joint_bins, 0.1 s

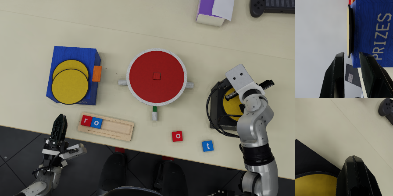R joints -49 -52 21 5 2 56 37, 416 -241 113, 73 5 -68, 52 -69 51, 0. L joints 37 73 -21 -34 25 29 53, 214 261 99, 100 -1 0, 0 0 -100, 19. Camera 134 -1 846, 24 4 -97, 16 -99 0

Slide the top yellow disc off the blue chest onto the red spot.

128 128 128 128 128 128 128 0 120 127 127 129 127 130 121 60
